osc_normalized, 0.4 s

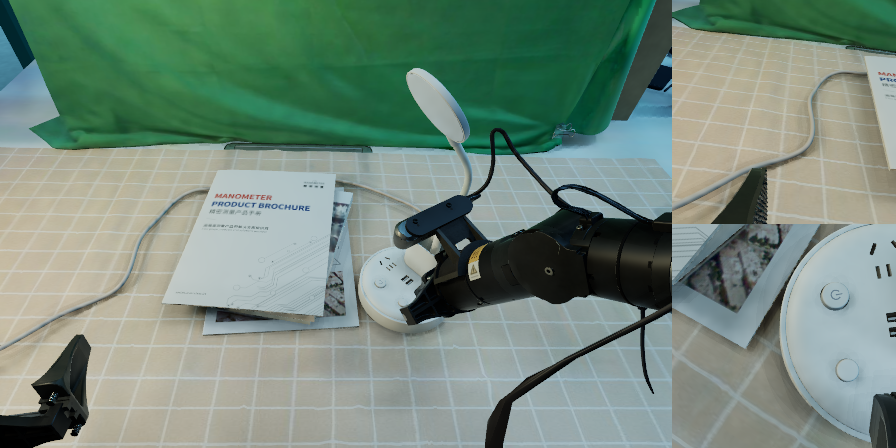R 308 -91 76, 40 27 -87, 57 -82 0, 0. L 180 312 142, 97 8 -24, 11 -99 11, 100. Camera 7 32 514, 69 -2 -72, 1 -100 3

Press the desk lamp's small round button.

[0.000, 0.006, -0.006, 0.000, 0.000, 0.000, 1.00, 0.000, 0.000, 0.000, 0.000, 0.000, 0.000, -1.00]
